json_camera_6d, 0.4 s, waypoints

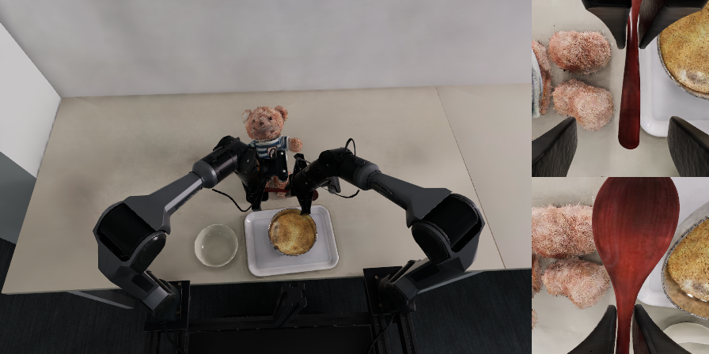R 67 41 898, -40 34 85, 6 93 -35, 10. L -10 26 866, 23 33 91, 6 93 -35, 62. Camera 945, 1 -46 -89
{"right": {"position": [0.067, 0.041, 0.898], "rotation": [0.914, 0.088, 0.397, 0.062, 0.935, -0.350], "gripper": 0.010}, "left": {"position": [-0.010, 0.026, 0.866], "rotation": [0.972, -0.137, -0.193, 0.062, 0.933, -0.355], "gripper": 0.062}}

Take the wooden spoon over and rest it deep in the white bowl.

{"right": {"position": [0.067, 0.041, 0.898], "rotation": [0.914, 0.087, 0.396, 0.063, 0.935, -0.350], "gripper": 0.000}, "left": {"position": [-0.008, 0.032, 0.874], "rotation": [0.972, -0.143, -0.186, 0.066, 0.928, -0.368], "gripper": 0.064}}
